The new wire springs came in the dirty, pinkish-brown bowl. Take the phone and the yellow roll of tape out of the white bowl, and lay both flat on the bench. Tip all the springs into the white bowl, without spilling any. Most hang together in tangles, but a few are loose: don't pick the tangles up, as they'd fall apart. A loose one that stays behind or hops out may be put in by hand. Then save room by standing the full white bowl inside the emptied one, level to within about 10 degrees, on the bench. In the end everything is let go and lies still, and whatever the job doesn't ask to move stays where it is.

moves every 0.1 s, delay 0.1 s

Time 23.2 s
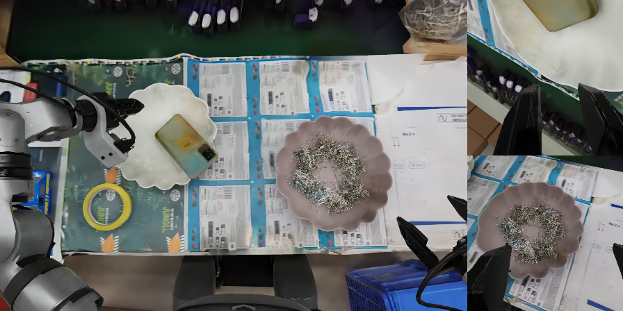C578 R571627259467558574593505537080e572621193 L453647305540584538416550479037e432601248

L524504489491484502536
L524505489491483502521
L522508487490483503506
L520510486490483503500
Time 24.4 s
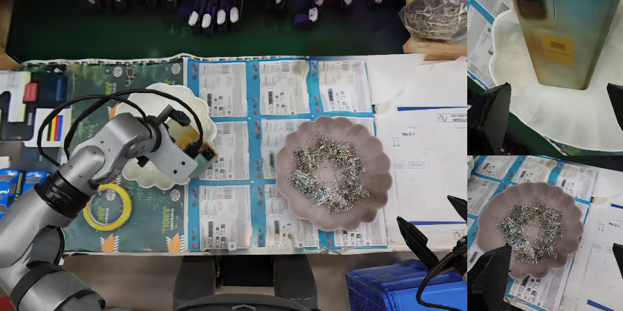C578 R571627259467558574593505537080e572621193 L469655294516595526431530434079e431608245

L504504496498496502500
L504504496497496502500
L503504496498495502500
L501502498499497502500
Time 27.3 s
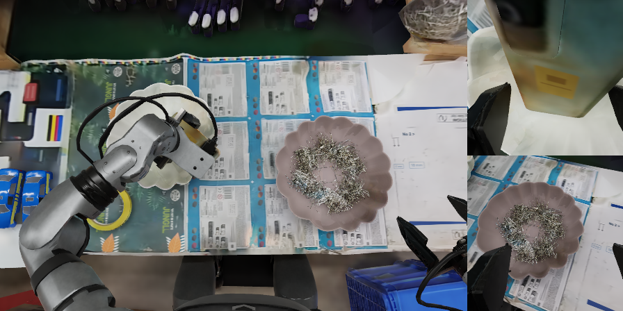C578 R571627259467558574593505537080e572621193 L472665295510597521437522425079e437614249

L499506500496503505500
L498505500494504507500
L498504499492505508500
L498503499494504506500
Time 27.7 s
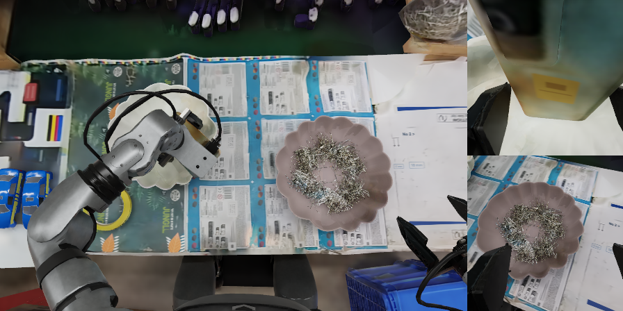C578 R571627259467558574593505537080e572621193 L472667295505599515433514427079e439614252

L497502498497502503500
L498501499
hold
hold
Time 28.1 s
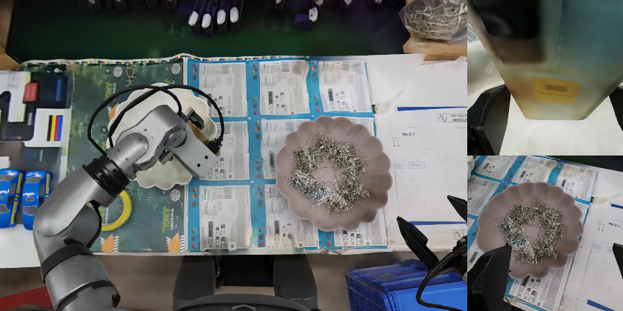C578 R571627259467558574593505537080e572621193 L472667295502599512431510429079e441614253

hold
hold
hold
hold
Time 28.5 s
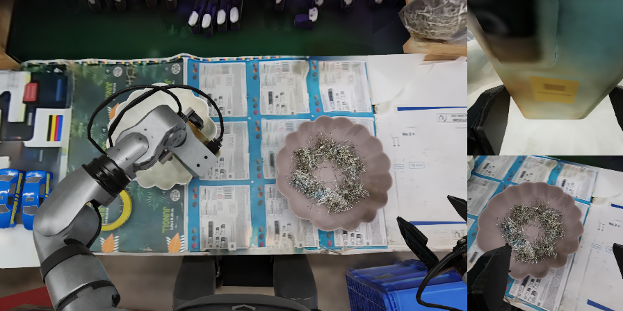C578 R571627259467558574593505537080e572621193 L472668295501599512430509429079e441613253

L500501500499499502460
L501502499498498504460
L501502499498498503460
L501502499499499501460
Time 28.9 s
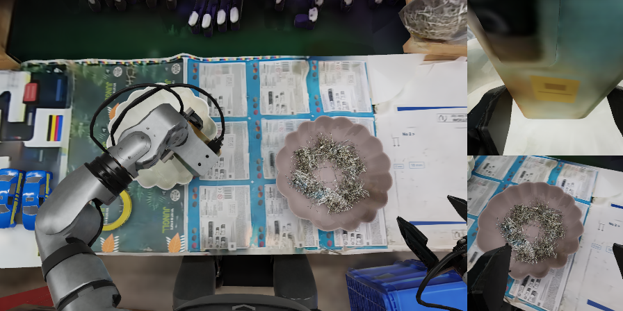C578 R571627259467558574593505537080e572621193 L472668295499599511431507428075e442613254

L500496499499503500460
L499490498498505500490
L495480502502508498490
L493473506505509495490
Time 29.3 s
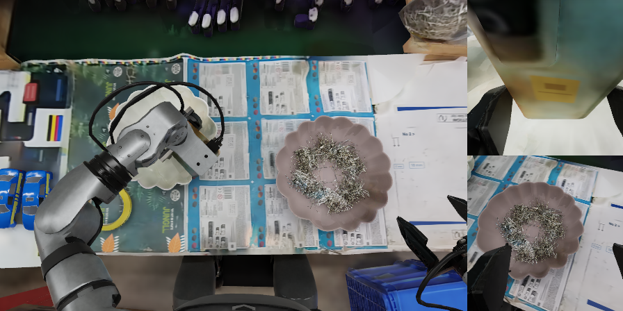C578 R571627259467558574593505537080e572621193 L470666295497599510429505430075e441612254

L492469511510513492490e483478492
L494468514512516489490e484479491
L492472513512517489490
L492477512511517489490
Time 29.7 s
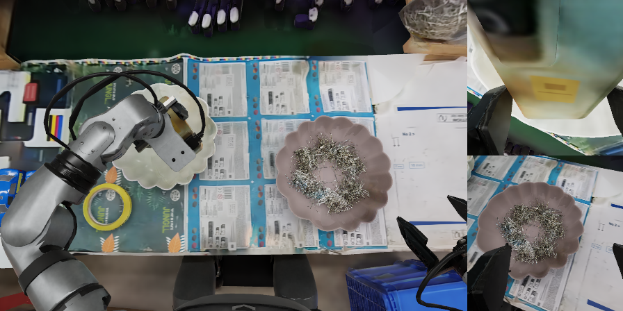C578 R571627259467558574593505537080e572621193 L465656299506598520420517442075e436605251

L490476515513516489490
L488476517514515489490
L486477516514515490490
L486478515514515490490
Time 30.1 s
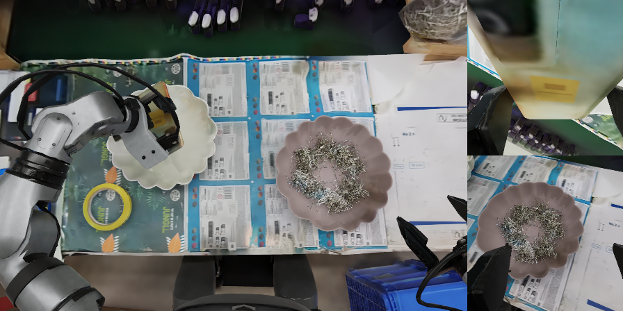C578 R571627259467558574593505537080e572621193 L461649304523593530414534462075e433601249

L485479514513515490490
L483481514513515490490
L489488508508509493490
L492497501502503497490
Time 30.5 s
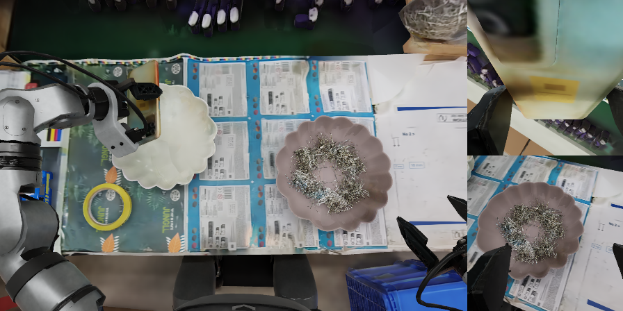C578 R571627259467558574593505537080e572621193 L456642310539583539414548484075e435598251

L499499499
L502498501
L502496502
L503496502
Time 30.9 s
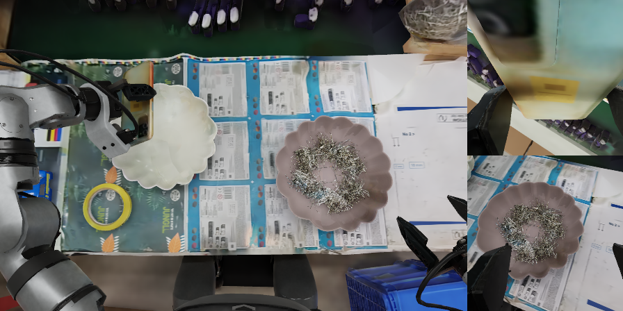C578 R571627259467558574593505537080e572621193 L454643309540583538414549485075e435598252

L502497502
L502498501
L501498501
L501498501
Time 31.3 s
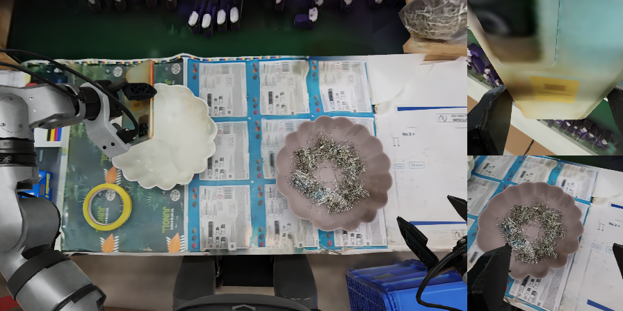C578 R571627259467558574593505537080e572621193 L455642309541582538414550486075e435598252

hold
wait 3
L494503500500499502490e499500499
L478511500500496508490e497501497
L455521498500493516490e494502493
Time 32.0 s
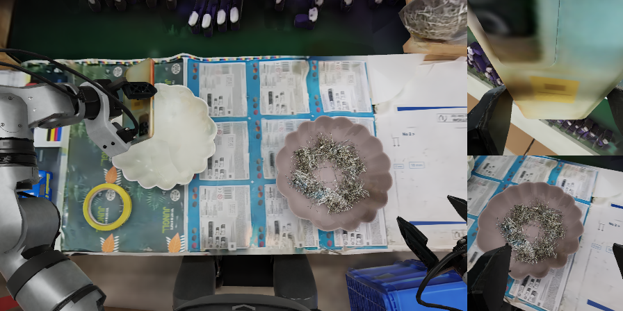C578 R571627259467558574593505537080e572621193 L455642310541582540415550486075e435598252

L432530493499491524490e491503490
L421532487499492528490e490503488
L419527483499494530490e490502487
L424521481498497530490e490502487
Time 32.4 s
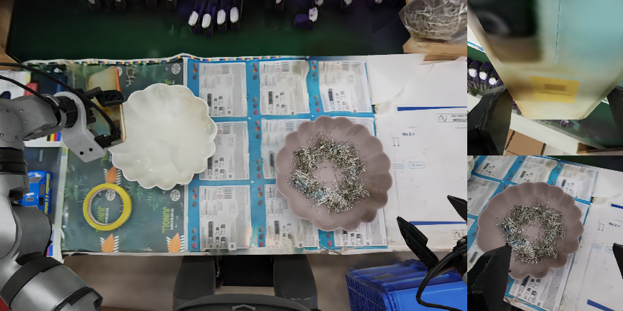C578 R571627259467558574593505537080e572621193 L433650309516588544407528477075e432598249

L438515482497500526490e493502490
L457510486497501518490e496502493
L475506490498501511490e497501496
L487504493498500506490
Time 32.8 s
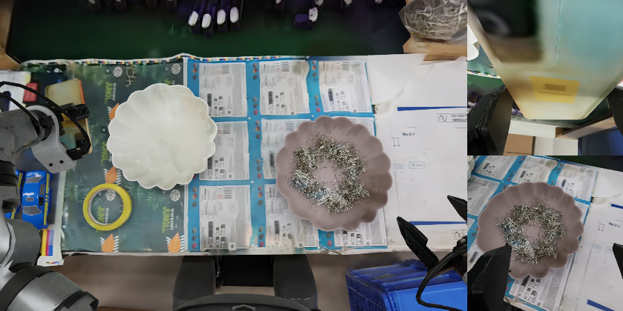C578 R571627259467558574593505537080e572621193 L415653305495589545403506476075e430598246

L491504494498500504490
L493504495497499503490
L493504495498499503490
L493503495498500503490
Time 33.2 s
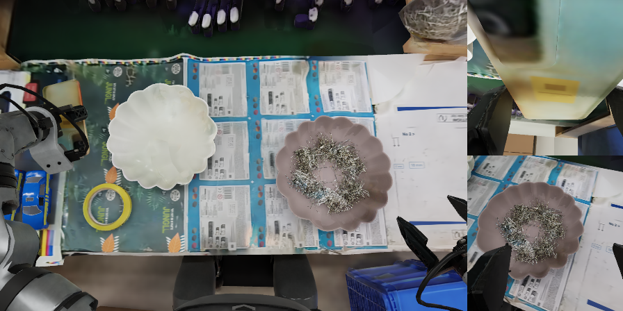C578 R571627259467558574593505537080e572621193 L414654305494589545403505477075e430598245

L494503495498500503490
L495501498
L498501499
hold
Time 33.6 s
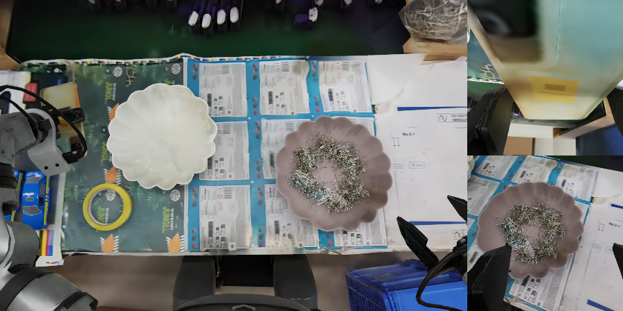C578 R571627259467558574593505537080e572621193 L412654304491589544403502476075e430598245

hold
hold
L501505500
L501511500
L501519501
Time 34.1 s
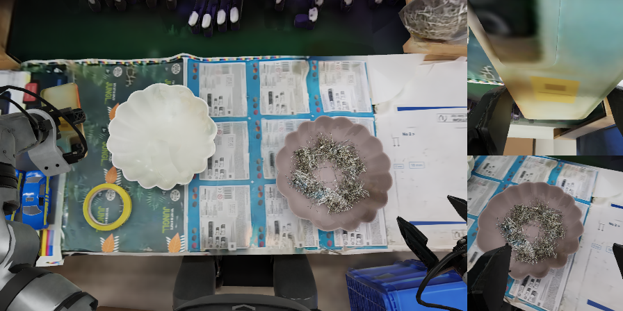C578 R571627259467558574593505537080e572621193 L412655304491590543403501477075e430599245

L501524501
L499531501
L497535501
L496529501
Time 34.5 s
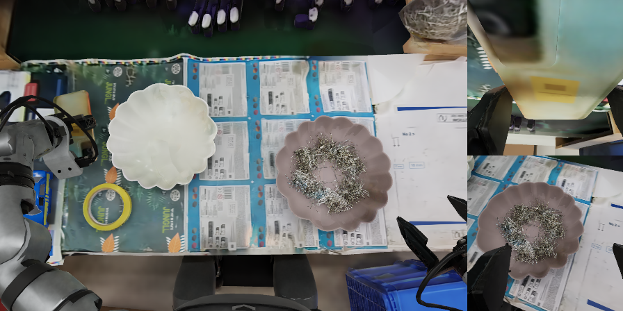C578 R571627259467558574593505537080e572621193 L414666304493590543403503478075e431604247

L493521500
L492512499
L494509498
L494505497500499501514
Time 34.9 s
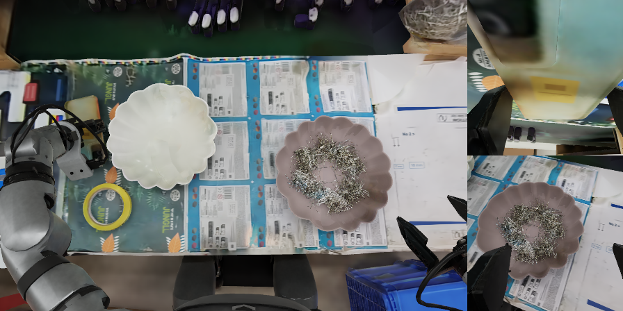C578 R571627259467558574593505537080e572621193 L414673305493590544403503477075e434609249

L495503497500499501506
L496501498500499501505
L497502497
L497502496
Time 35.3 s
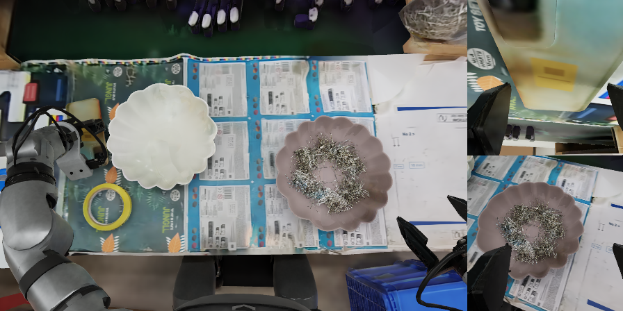C578 R571627259467558574593505537080e572621193 L414673305492589545403503477079e434609249

L498502496
L499495497
L499488498
L500484497500499500500
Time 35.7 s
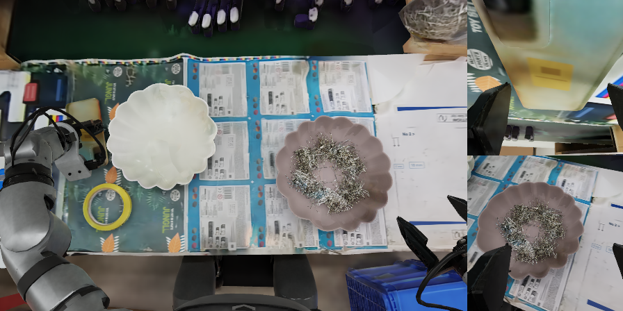C578 R571627259467558574593505537080e572621193 L412673304491589544403502477079e433609248

L502484498501498499500
L502482494504496497500
L499480488506493497500
L496475483510489497500
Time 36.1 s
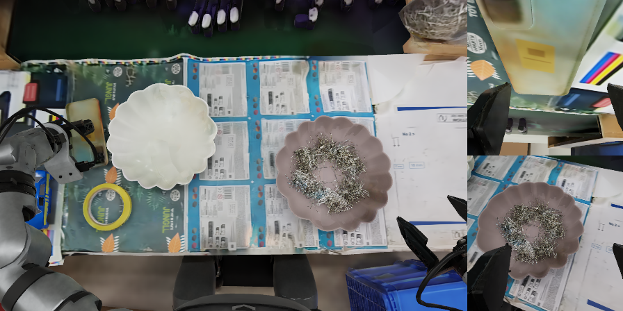C578 R571627259467558574593505537080e572621193 L409667301488588545404501472079e429604243

L498471484513487496500
L499469484515486495500
L498469485516485495500
L496471483516485496500
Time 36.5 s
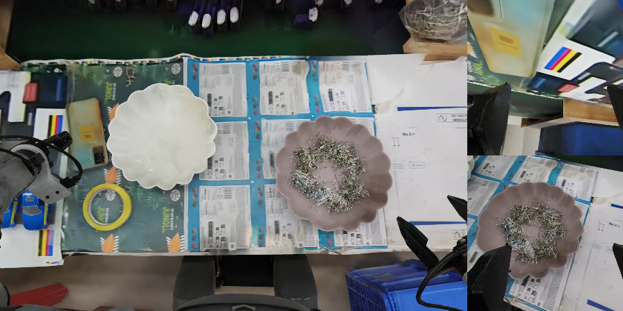C578 R571627259467558574593505537080e572621193 L403658291480583552410506456079e422597229

L494472482515484496500
L497482491511490497500
L502493498506495497500
L502499502502499498500
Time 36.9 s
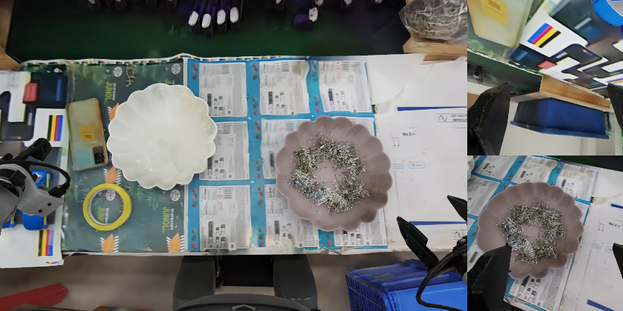C578 R571627259467558574593505537080e572621193 L400650285473576559419515444079e422587221

hold
L498499500
L498498500
L499498501
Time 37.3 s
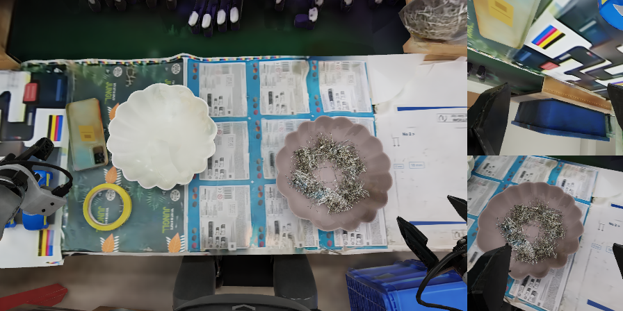C578 R571627259467558574593505537080e572621193 L401650286474576559419516443079e422587221

hold
hold
hold
hold
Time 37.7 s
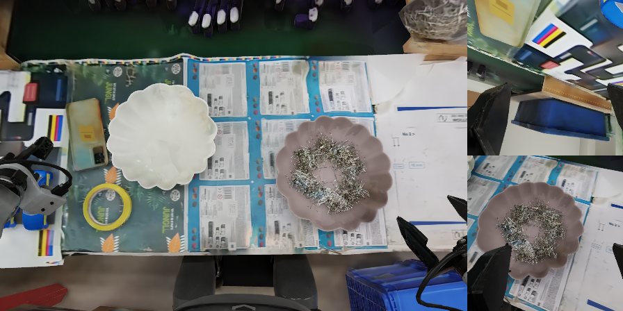C578 R571627259467558574593505537080e572621193 L401650286474576560419517443079e422587221

R501500500e500500500
R502500502501499498500e500500500
R505501503502499495500e500499499
R508502505502498491500e500499499
R510503506503498488500e501498498
R512503508503497485500e501498498
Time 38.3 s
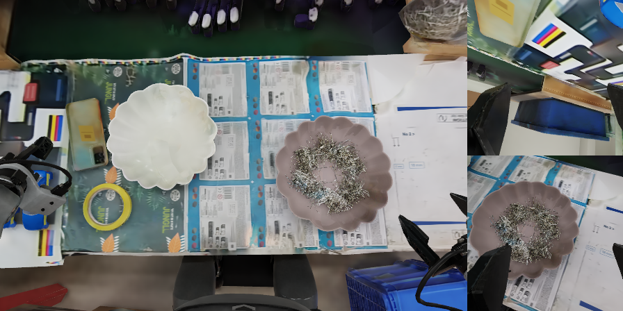C578 R572627260469559575592499539080e572621193 L401650286474576560419517443079e422587221

R512504509504495482500e501497498
R512504510504494480500e501497498
R512505509504492478500e501497497
R510506509503490477500e501496498
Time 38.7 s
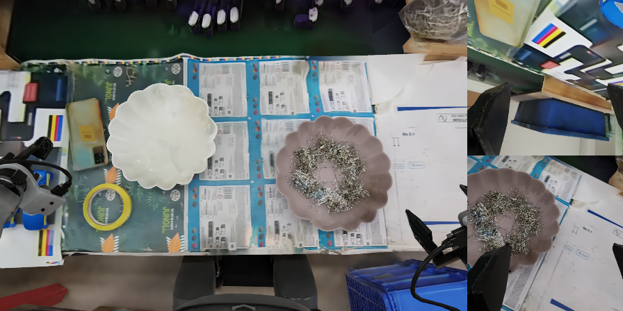C578 R576629263477562575587479544080e572620192 L401650286474576560419517443079e422587221

R508508509503488476500e501496498
R505509509503486475500e501496497
R501511507502484475500e501496497
R497513506502482475500e501496497
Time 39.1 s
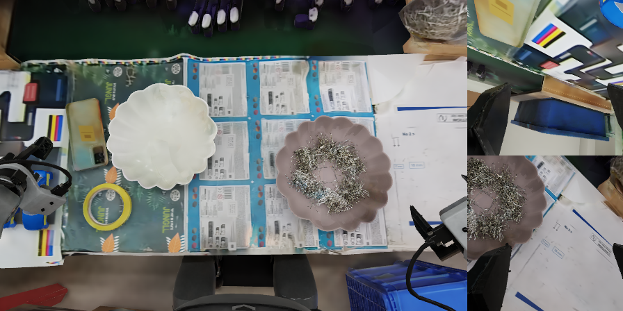C578 R579632265484565574571455555080e572619191 L401650286474576560419517443079e422587221

R493516504501480475500e500496497
R490519501500477476500e500496497
R486521498499476478500e501496497
R483523494498475480500e501496497
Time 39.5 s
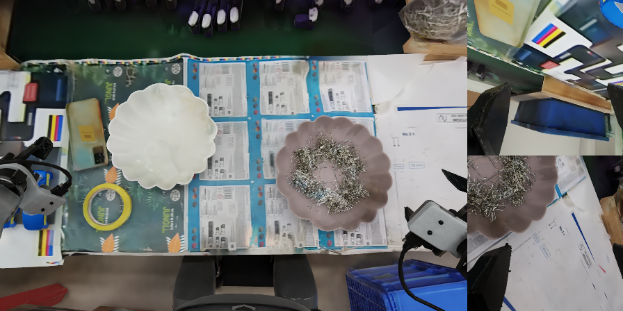C578 R577637266486570570541440569080e572618190 L401650286474576560419517443079e422587221

R480524491497474482500e500497498
R479525488496474484500e501497498
R479526485495474486500e501497498
R479525482495475488500e501496498
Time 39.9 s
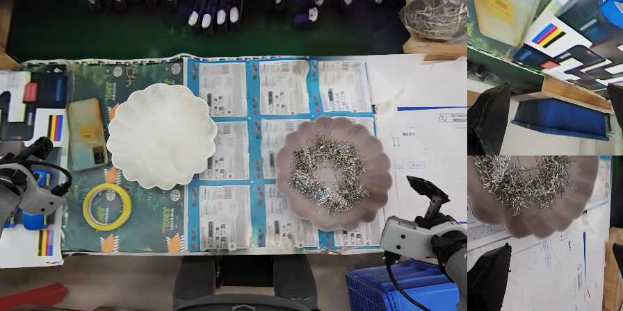C578 R570646263481577561506438579080e572616189 L401650286474576560419517443079e422587221

R480524480495476490500e500497498
R481522480495479492500e500498498
R483518481495481494500e500498499
R486515483495485496500e500498499
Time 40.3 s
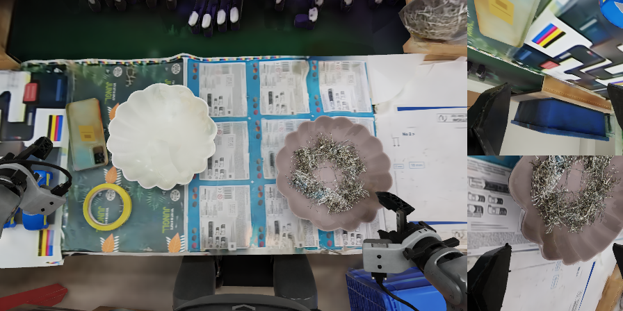C578 R564654257476583550477445580080e572615188 L401650286474576560419517443079e422587221

R489511486496488497500e500498499
R493507491498492499500e500499499
R496503495499496500500e500499499
R498501498
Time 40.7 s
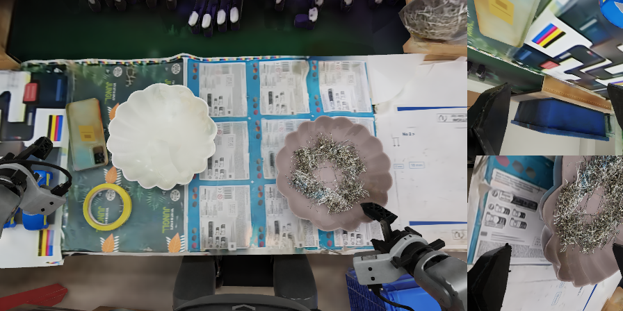C578 R561658253473586543465449579080e572615188 L401650286474576560419517443079e422587221

R498500499
hold
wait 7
R497504503500500500469
R495509505500500500469
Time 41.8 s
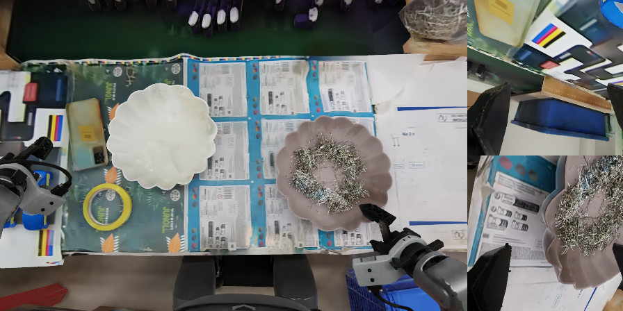C578 R560658253472586543464450579074e572615188 L401650286474576560419517443079e422587221

R494513507500500500481
R496513505
R497514505
R497514505
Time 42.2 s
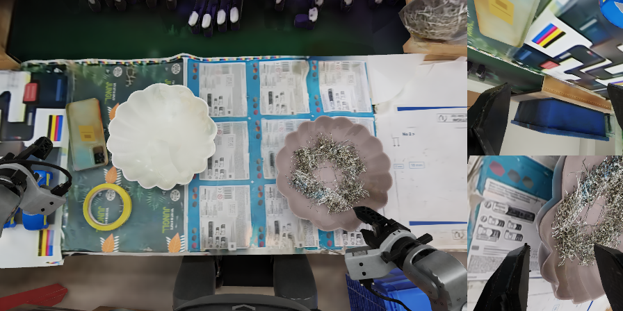C578 R558662255471586543464449578050e572618190 L401650286474576560419517443079e422587221

R496515506
R497513505
R498511504
R500507502500501499460
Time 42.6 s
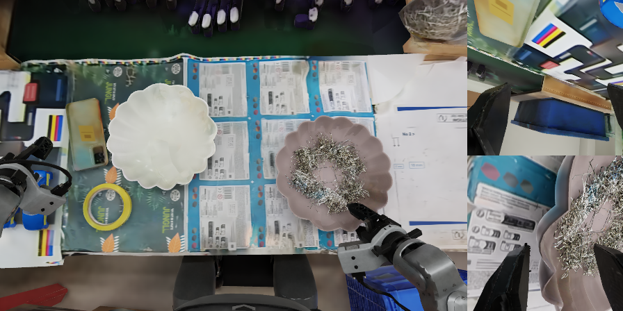C578 R557666257471586542464449578050e571621191 L401650286474576560419517443079e422587221

R500504501500501499460
R501501501500501500464
R500500501500500500482
R499499503502500501490
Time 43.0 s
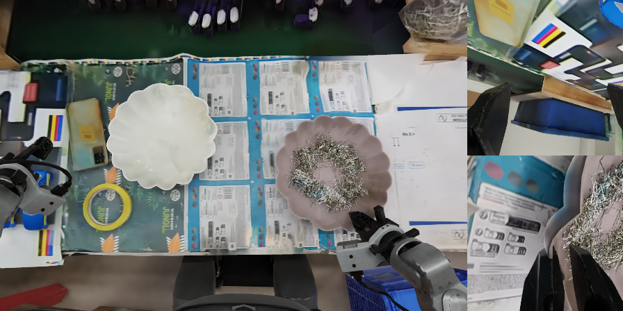C578 R557668256473587541464451579011e571622192 L401650286474576560419517443079e422587221

R499498503502500501490
R499498503502500500490
R498493504
R498488506501499500490
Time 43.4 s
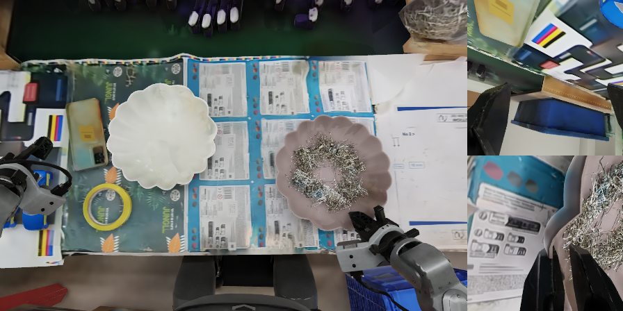C578 R557668256473587542464450579011e571622192 L401650286474576560419517443079e422587221

R495481511500498501490
R493475516500498501490
R490471520500497501490
R488470522499496501490
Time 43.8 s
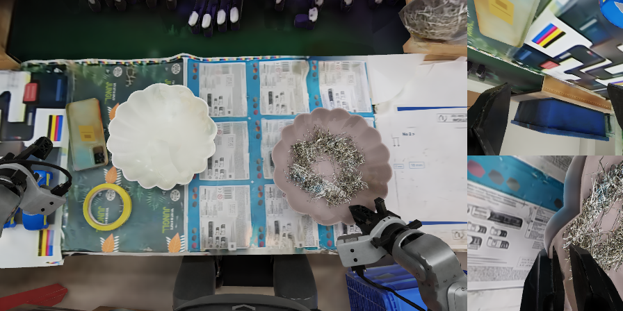C578 R555662260472587540462451579011e573621196 L401650286474576560419517443079e422587221

R487470525498496501490
R486472524497496501490
R486474523496496501490
R487475523496496501490
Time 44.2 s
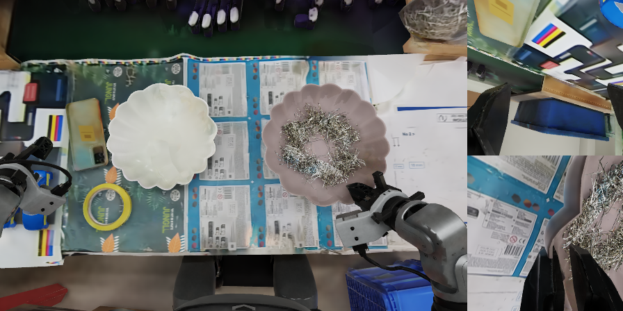C578 R551651269470588537457453577011e578620208 L401650286474576560419517443079e422587221

R487476524496496501490e511476539
R488477524496496500490e509471538
R488477525496497501490
R486477527496497502490
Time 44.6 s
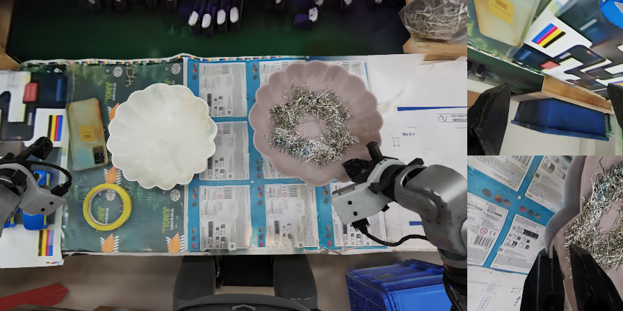C578 R547642278468589532450456575011e581613222 L401650286474576560419517443079e422587221

R494486517497499501490
R500495508e501489509
R503499502e503492500
R501495504
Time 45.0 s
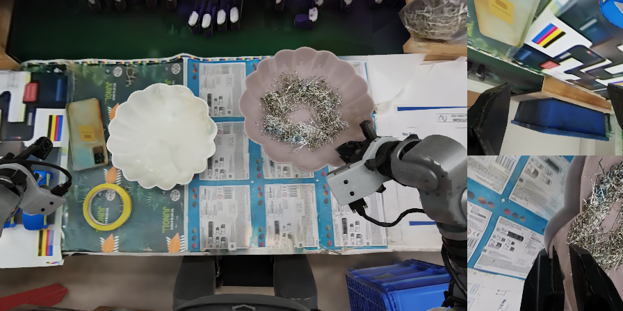C578 R544639283467590527449459575011e580610230 L401650286474576560419517443079e422587221

R500493506503501501490
R500493506503501501490
R501494506
R501495504
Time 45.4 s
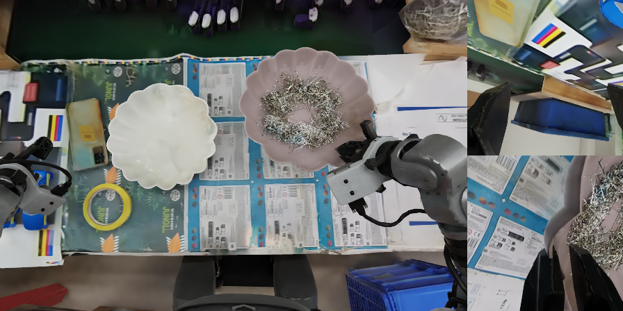C578 R544639283466590527450458576011e581609230 L401650286474576560419517443079e422587221

R501497502
R500498501
hold
hold
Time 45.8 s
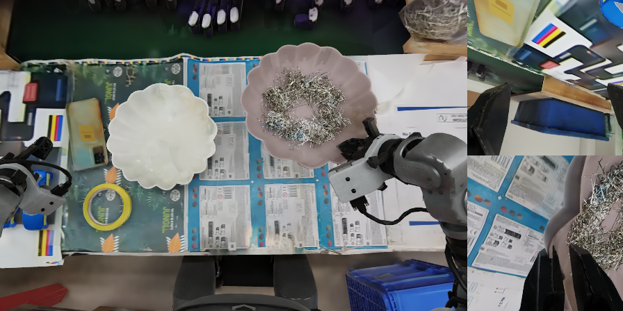C578 R544638284466590529450457575011e581609230 L401650286474576560419517443079e422587221

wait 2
R498502503e498502503
R493505511502499500490e494507509
R483511522504499500490e487514519
R473519531505497499490e478518528
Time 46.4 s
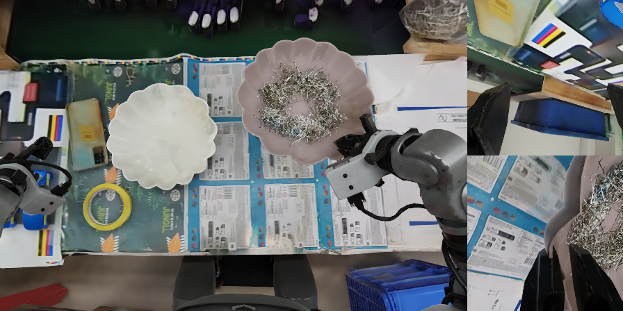C578 R542637287464588530450454574011e579610233 L401650286474576560419517443079e422587221

R460522536506494496490e469518536
R449522537508490492490e460514541
R439519534511486487490e453507542
R435514529514483482490e449500539
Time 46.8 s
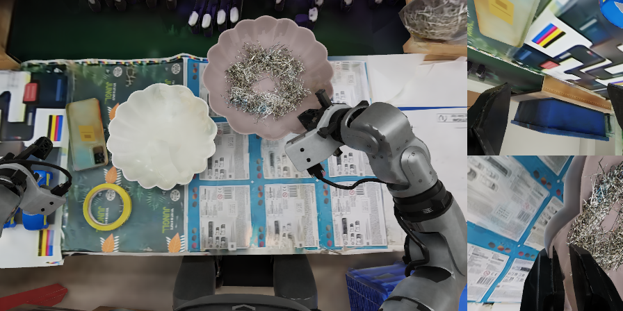C578 R526642300463586536442449564011e568616246 L401650286474576560419517443079e422587221

R435508523517482479490e448493534
R443503517518483479490e452490526
R456499513517486482490e462489517
R473499508513491487490e475492510
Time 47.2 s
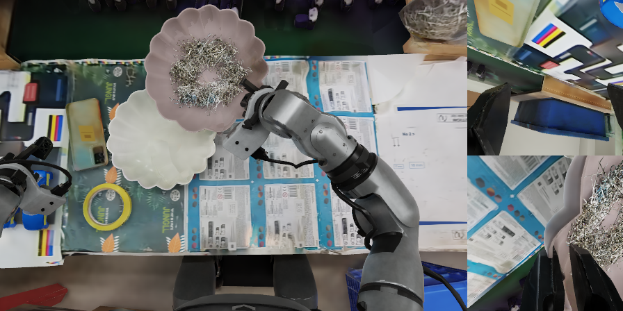C578 R503643309472585544421454539011e552614258 L401650286474576560419517443079e422587221

R488499505507496492490e488496504
R496499502504499496490
R497498502502499498490
R497497501
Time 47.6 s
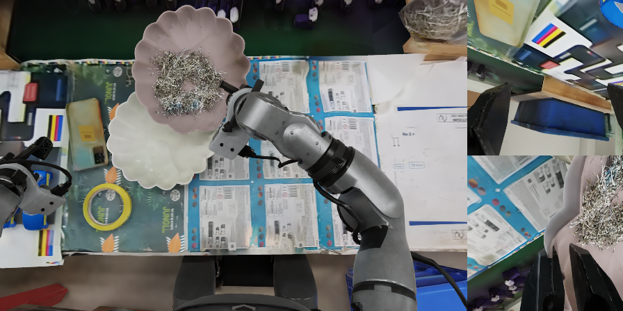C578 R499644310477585548415458532011e547613260 L401650286474576560419517443079e422587221

R497497501
R496496500
R496497500
R498498500
